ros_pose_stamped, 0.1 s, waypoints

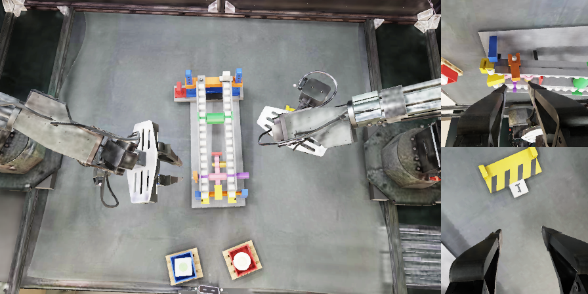R 44 -182 72, 29 -24 -93, -49 -87 7, 46. L -64 73 131, 4 -49 -87, 100 8 0, 24. Camera -209 -11 784, 29 0 -96, 3 -100 1
right_pose: {position: {x: 0.0436, y: -0.1817, z: 0.0722}, orientation: {x: 0.952, y: -0.241, z: 0.171, w: 0.082}}
right_gripper: {position: 0.0456}
left_pose: {position: {x: -0.0639, y: 0.0732, z: 0.1312}, orientation: {x: 0.658, y: 0.710, z: -0.172, w: 0.184}}
left_gripper: {position: 0.0242}

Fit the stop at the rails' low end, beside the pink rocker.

right_pose: {position: {x: 0.0510, y: -0.1986, z: 0.0600}, orientation: {x: 0.954, y: -0.155, z: 0.252, w: 0.056}}
right_gripper: {position: 0.0459}
left_pose: {position: {x: -0.0640, y: 0.0727, z: 0.1308}, orientation: {x: 0.655, y: 0.711, z: -0.177, w: 0.186}}
left_gripper: {position: 0.0254}
